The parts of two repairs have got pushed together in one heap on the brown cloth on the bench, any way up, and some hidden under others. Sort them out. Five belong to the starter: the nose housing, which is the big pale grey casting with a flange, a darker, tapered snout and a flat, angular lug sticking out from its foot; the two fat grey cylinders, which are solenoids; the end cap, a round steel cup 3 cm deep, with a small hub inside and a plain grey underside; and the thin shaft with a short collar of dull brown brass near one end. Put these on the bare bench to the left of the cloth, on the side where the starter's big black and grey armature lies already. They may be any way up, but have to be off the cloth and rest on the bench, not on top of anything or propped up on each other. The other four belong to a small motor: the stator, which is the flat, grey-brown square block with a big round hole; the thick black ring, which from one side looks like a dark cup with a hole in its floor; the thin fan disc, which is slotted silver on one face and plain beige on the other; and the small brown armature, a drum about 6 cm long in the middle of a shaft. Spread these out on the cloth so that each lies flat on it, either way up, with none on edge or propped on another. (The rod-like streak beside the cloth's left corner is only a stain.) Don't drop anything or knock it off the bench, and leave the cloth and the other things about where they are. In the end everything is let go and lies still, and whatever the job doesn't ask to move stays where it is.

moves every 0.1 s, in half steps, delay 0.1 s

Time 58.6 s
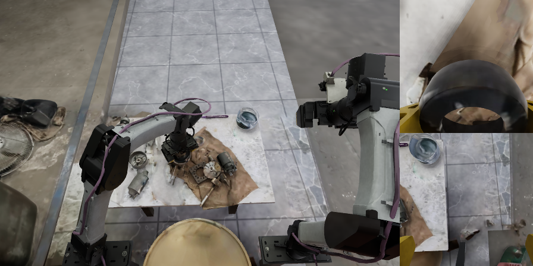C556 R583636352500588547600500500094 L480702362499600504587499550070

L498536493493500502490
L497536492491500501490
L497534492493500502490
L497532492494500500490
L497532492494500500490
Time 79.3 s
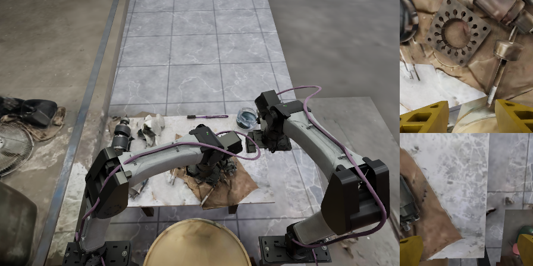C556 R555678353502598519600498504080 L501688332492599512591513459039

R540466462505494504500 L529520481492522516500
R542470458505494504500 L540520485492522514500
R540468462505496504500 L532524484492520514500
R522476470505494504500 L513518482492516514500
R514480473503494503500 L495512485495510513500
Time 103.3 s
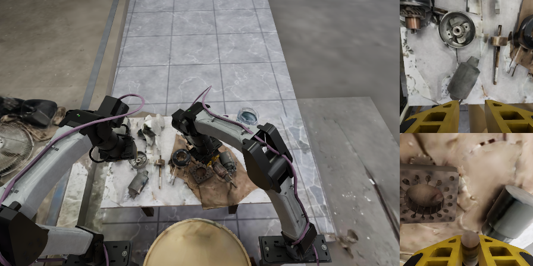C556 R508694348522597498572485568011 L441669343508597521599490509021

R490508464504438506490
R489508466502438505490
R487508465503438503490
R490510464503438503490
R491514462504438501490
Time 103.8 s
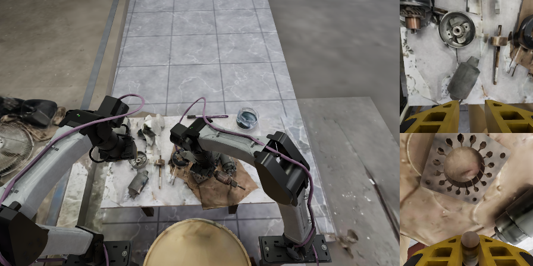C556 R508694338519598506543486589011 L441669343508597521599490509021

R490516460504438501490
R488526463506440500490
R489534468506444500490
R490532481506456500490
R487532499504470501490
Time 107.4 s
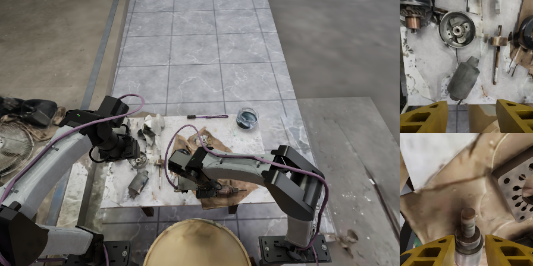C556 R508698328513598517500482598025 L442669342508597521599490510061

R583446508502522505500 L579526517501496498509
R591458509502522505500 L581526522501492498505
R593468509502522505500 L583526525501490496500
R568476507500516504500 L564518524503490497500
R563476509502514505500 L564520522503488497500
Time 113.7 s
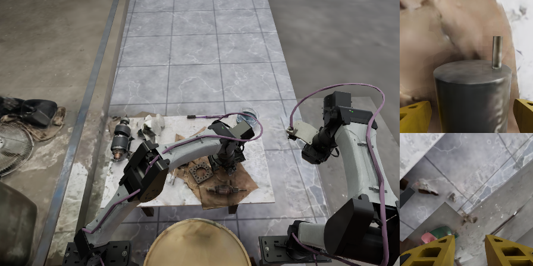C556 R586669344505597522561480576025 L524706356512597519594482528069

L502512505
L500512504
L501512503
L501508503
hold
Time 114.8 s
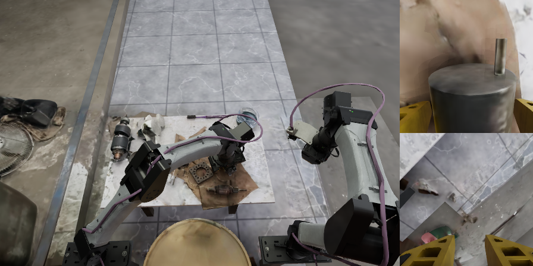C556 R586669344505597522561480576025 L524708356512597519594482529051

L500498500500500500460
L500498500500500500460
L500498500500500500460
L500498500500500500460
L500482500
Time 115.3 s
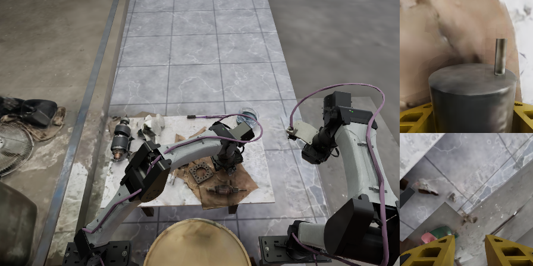C556 R586669344505597522561480576025 L524708356512597519594482529050

L500466500
L500440500
L502414501
L506392502
L511378506505500491490
L509400505505500491490
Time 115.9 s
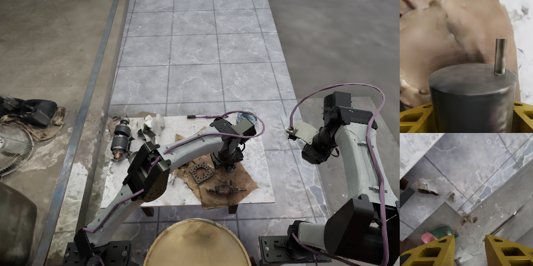C556 R586669344505597522561480576025 L523700356509598517595486529050

L503432503505500493490
L498462499
L500470500
L504468501504500495490
L507468505505500493490
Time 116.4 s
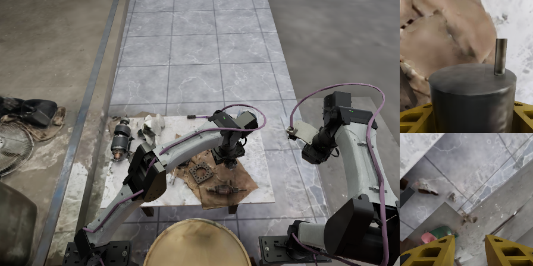C556 R586669344505597522561480576025 L523696356509598517595486529050

L509468505505500493490
L508468507505500491490
L509468505505500493490
L507474505505500493490
L507476505505500493490
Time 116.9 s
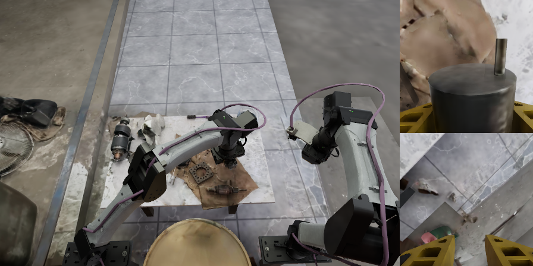C556 R586669344505597522561480576025 L523694356510598518595485529050

L505482504504500495490
L506482502
L475482499
L445482494503502497490
L429484490
L421488500503504497490
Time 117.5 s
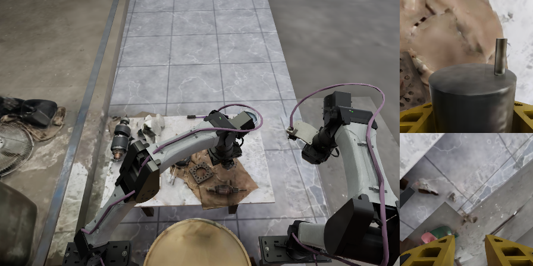C556 R586669344505597522561480576025 L516692353509598517595486529050

L424498508504506495490
L420510502501508496490
L446514501501508498490
L448514497499510497490
L445512494500510496490
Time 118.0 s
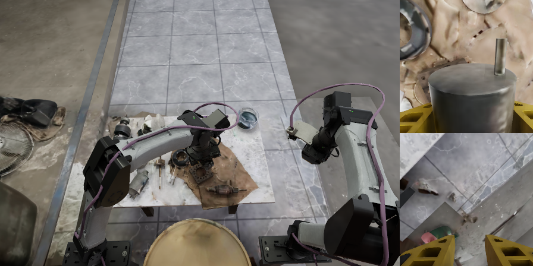C556 R586669344505597522561480576025 L501690353510598520595485528050

L425514489499510497490
L439512492498508499490
L442510495498508499490
L440514494499510497490
L424518486498512499490
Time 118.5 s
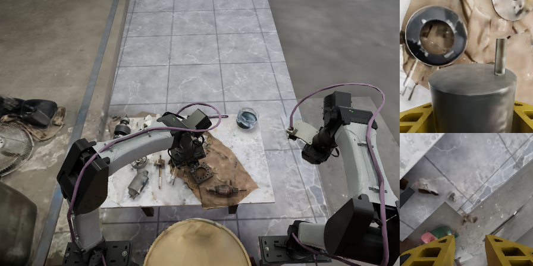C556 R586669344505597522561480576025 L488689351512597521595483526050

L438518489496510500490
L439516492497510501490
L440518490496512499490
L422524481496512500490
L437522485493510502490
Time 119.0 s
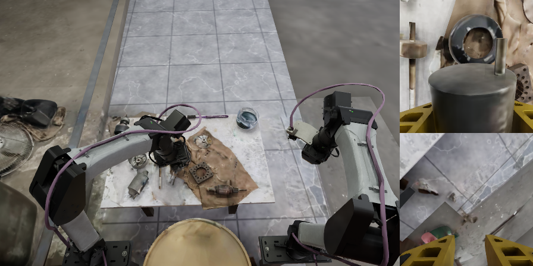C556 R586669344505597522561480576025 L473689349512597521596483524050

L440520488496510500490
L441520486496512500490
L422524479494512500490
L438524483493512502490
L440522484493512502490
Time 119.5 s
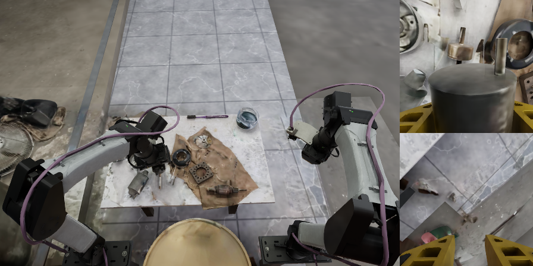C556 R586669344505597522561480576025 L458688348511597522596483523050

L439524481493514502490
L424526475491514501490
L439526481491512501490
L443524481491514501490
L440526477489516500490
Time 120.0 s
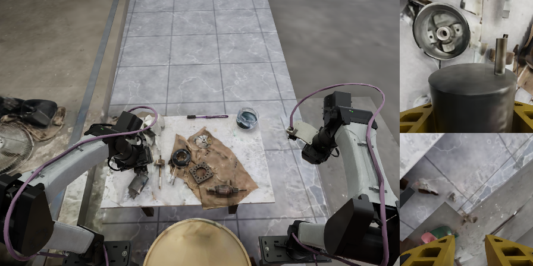C556 R586669344505597522561480576025 L444687347510597523597485521050

L426528470490516498490
L441526475489512500490
L444528472489516500490
L443532474488516498490
L430536469489516496490
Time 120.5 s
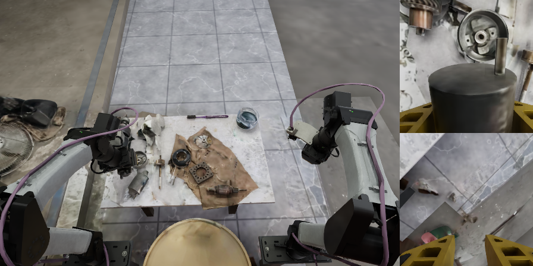C556 R586669344505597522561480576025 L431688345511597523597485518050

L446534473488512498490
L471556476489516496490
L493572480489518494490
L494584483490516492490
L493580491492512493490
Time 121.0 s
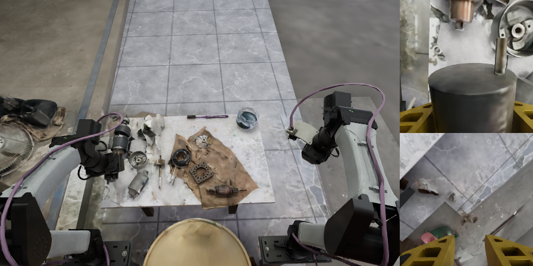C556 R586669344505597522561480576025 L420694341509597520598488516050

L498570499495510492490
L507564503495508492490
L513558501495508492490
L511554498493506491490
L513552494493506491490
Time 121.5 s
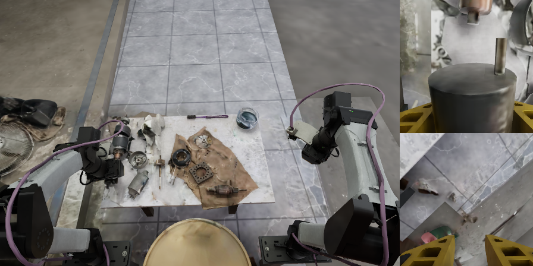C556 R586669344505597522561480576025 L418701342508597521598489514050

L514550492491506490490
L512550490491504490490
L513550488491504490490
L513546488491504490490
L511540487488504491490
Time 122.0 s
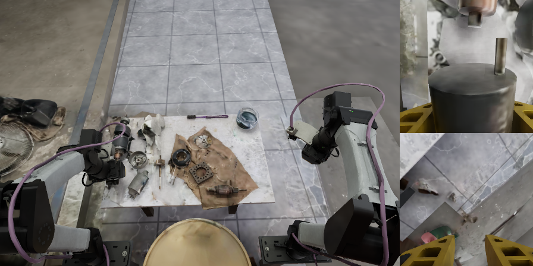C556 R586669344505597522561480576025 L418704342509597522598488513050

L513536488488504491490
L513534488491504490490
L511532487491504490490
L511532487491504490490
L510528485490504492490
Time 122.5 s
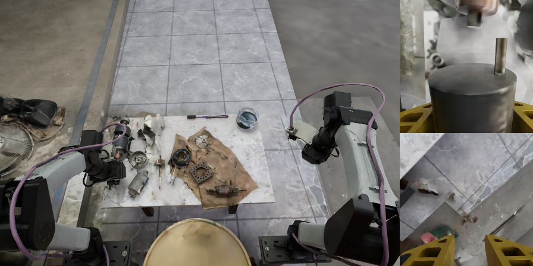C556 R586669344505597522561480576025 L419706342510597521598487513050

L507518488491504495490
L505506493
hold
hold
hold
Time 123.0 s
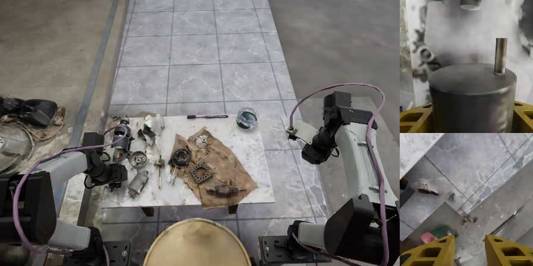C556 R586669344505597522561480576025 L420709341513598518598485511050

hold
L501504498
L501506498
L501506498
L501506498
L501506498500498500516
L501506498500498500516
L501506498500498500515
L499508491
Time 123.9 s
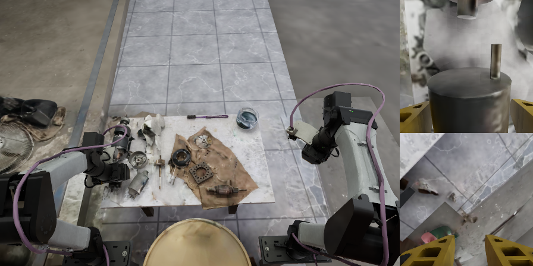C556 R586669344505597522561480576025 L420708342514597520598484511064

L499508487493498502500
L497508484493498502500
L494482481493500502500
L491454478495500502500
L487416474
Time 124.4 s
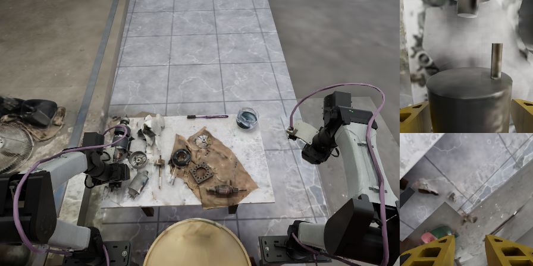C556 R586669344505597522561480576025 L420708340514598517598484512064

L482382480
L482364491503500508500
L486364491501500513500
L493374491497500518500
L494384493498500523500
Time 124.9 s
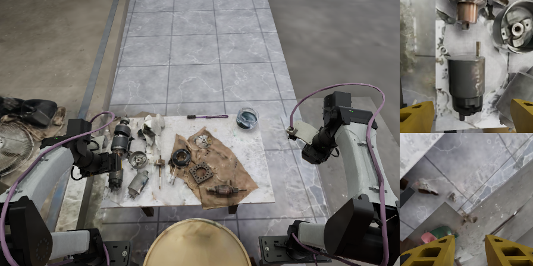C556 R586669344505597522561480576025 L418684342510597524598487512064

L498400495497498520500
L493412495497496518500
L491446490495496513530
L490472488494496511530
L492492486493498508516
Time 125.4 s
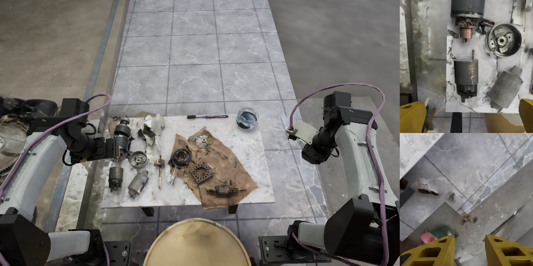C556 R586669344505597522561480576025 L418670343503597525599494512094

L495492492495498507500
L495490496
L496488499
L496488500
L497490501
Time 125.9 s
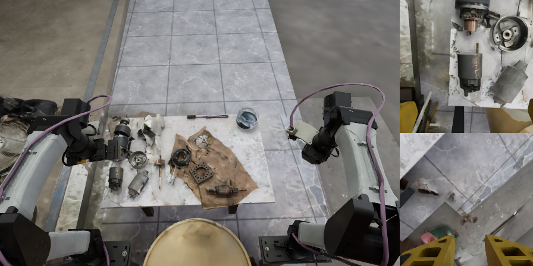C556 R586669344505597522561480576025 L418669342501598522599496513094

L499494502
hold
hold
hold
hold
R500500500500500500540
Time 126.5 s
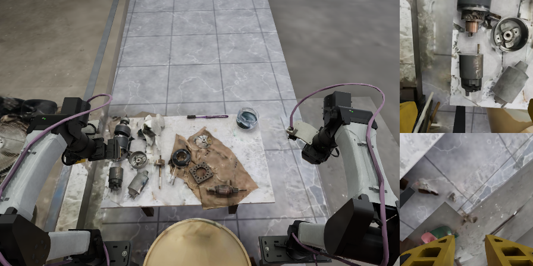C556 R586669344505597522561480576025 L418669342500597522599497513094

R500500500500500500540
R500500500500500500540
R500500500500500500530
R500500500500500500521
R500500500500500500506
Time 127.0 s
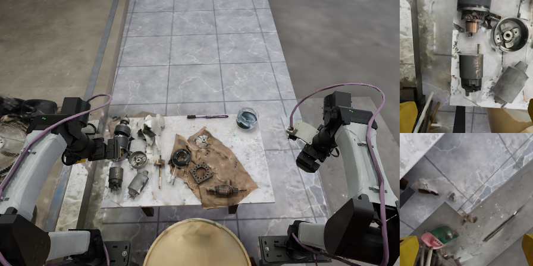C556 R586669344505597522561480576094 L418669342500597522599497513094

hold
hold
hold
hold
hold
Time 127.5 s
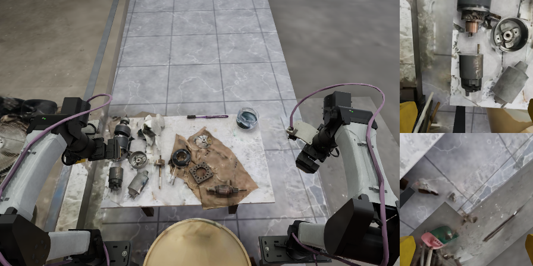C556 R586669344505597522561480576094 L418669342500597522599497513094

hold
hold
hold
hold
hold
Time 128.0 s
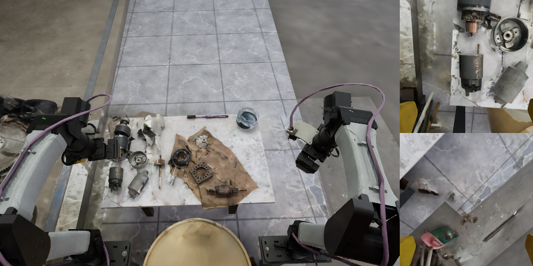C556 R586669344505597522561480576094 L418669342500597522599497513094

hold
hold
hold
hold
hold
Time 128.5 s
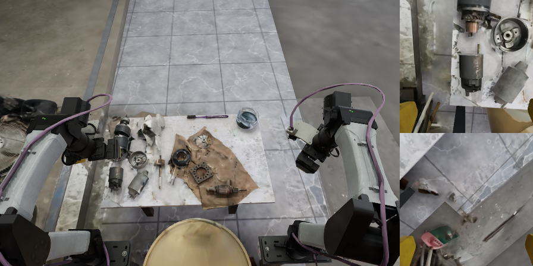C556 R586669344505597522561480576094 L418669342500597522599497513094

done
